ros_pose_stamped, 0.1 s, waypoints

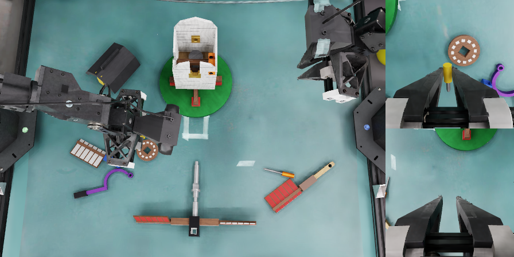R 78 -205 186, 0 48 -88, 100 0 0, 16. L -21 122 59, 1 -14 -99, -99 13 -2, 10. Camera -165 -11 786, 22 2 -98, 1 -100 -2
right_pose: {position: {x: 0.0784, y: -0.2046, z: 0.1856}, orientation: {x: -0.686, y: -0.685, z: -0.175, w: 0.174}}
right_gripper: {position: 0.0159}
left_pose: {position: {x: -0.0206, y: 0.1218, z: 0.0593}, orientation: {x: 0.656, y: -0.751, z: 0.056, w: 0.045}}
left_gripper: {position: 0.0101}

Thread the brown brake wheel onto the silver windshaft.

right_pose: {position: {x: 0.0783, y: -0.2037, z: 0.1864}, orientation: {x: -0.687, y: -0.684, z: -0.175, w: 0.174}}
right_gripper: {position: 0.0161}
left_pose: {position: {x: 0.0061, y: 0.1682, z: 0.0450}, orientation: {x: 0.580, y: -0.813, z: 0.036, w: 0.044}}
left_gripper: {position: 0.0000}
